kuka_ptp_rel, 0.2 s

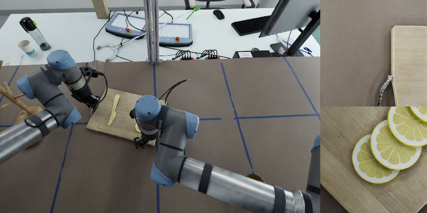R joints 30 -33 61 -78 109 40, 492 15 12, 0 0 -100, 47 -88 0, 88. L joints -53 -137 -51 -117 -124 -31, 691 310 22, 0 0 -100, -31 -95 0, 20. Camera 230 -11 759, 51 -2 -86, -5 -100 0

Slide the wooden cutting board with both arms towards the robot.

R: PTP_REL {A1 -0.03, A2 0.02, A3 -0.20, A4 0.19, A5 -0.02, A6 0.02}
L: PTP_REL {A1 0.05, A2 -0.06, A3 0.24, A4 -0.21, A5 0.03, A6 -0.05}
